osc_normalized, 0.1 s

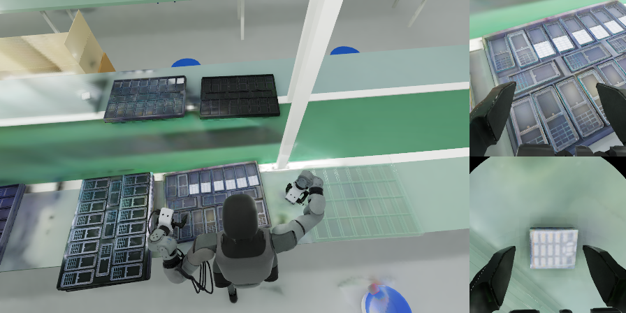R 247 -269 38, -16 15 -97, 69 73 0, 70. L 155 285 160, 77 -28 -57, -33 -94 2, 82. Camera -150 19 1161, 50 0 -87, -5 -100 -3

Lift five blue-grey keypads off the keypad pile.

[-0.005, 0.011, -0.011, 0.007, 0.006, 0.001, -0.71, 0.000, 0.000, 0.000, 0.000, 0.000, 0.000, -1.00]
